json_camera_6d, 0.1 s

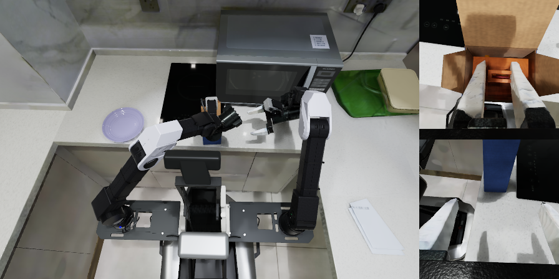R 172 -71 912, -93 20 30, -3 -87 49, 97. L 9 -71 897, -1 -26 97, 100 -4 0, 29. Camera 888, -2 -49 -87
{"right": {"position": [0.172, -0.071, 0.912], "rotation": [-0.363, -0.447, -0.817, -0.030, -0.871, 0.490], "gripper": 0.097}, "left": {"position": [0.009, -0.071, 0.897], "rotation": [-0.037, -0.965, -0.260, 0.999, -0.039, 0.003], "gripper": 0.029}}

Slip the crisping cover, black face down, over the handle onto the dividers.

{"right": {"position": [0.172, -0.071, 0.912], "rotation": [-0.364, -0.448, -0.817, -0.030, -0.871, 0.491], "gripper": 0.098}, "left": {"position": [0.009, -0.068, 0.903], "rotation": [-0.036, -0.965, -0.261, 0.999, -0.038, 0.003], "gripper": 0.018}}
